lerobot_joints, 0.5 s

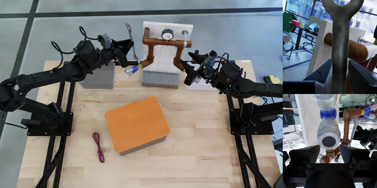R joints -19 60 33 27 23 2, 191 -147 312, 69 72 0, -72 69 3, 51. L joints 33 74 51 26 -1 -16, 234 88 363, 54 -84 5, -82 -51 27, 17. Camera -316 40 1032, 43 0 -90, 0 -100 -1
{"right_j1.pos": -18.9, "right_j2.pos": 59.7, "right_j3.pos": 33.5, "right_j4.pos": 26.7, "right_j5.pos": 23.2, "right_j6.pos": 1.8, "right_grip.pos": 64, "left_j1.pos": 33.3, "left_j2.pos": 73.9, "left_j3.pos": 50.9, "left_j4.pos": 26.5, "left_j5.pos": -0.5, "left_j6.pos": -16.2, "left_grip.pos": 22}

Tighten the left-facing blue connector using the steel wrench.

{"right_j1.pos": -20.5, "right_j2.pos": 63.7, "right_j3.pos": 35.6, "right_j4.pos": 28.5, "right_j5.pos": 21.6, "right_j6.pos": 1.7, "right_grip.pos": 63, "left_j1.pos": 32.3, "left_j2.pos": 74.0, "left_j3.pos": 50.0, "left_j4.pos": 27.4, "left_j5.pos": -1.5, "left_j6.pos": -16.7, "left_grip.pos": 0}
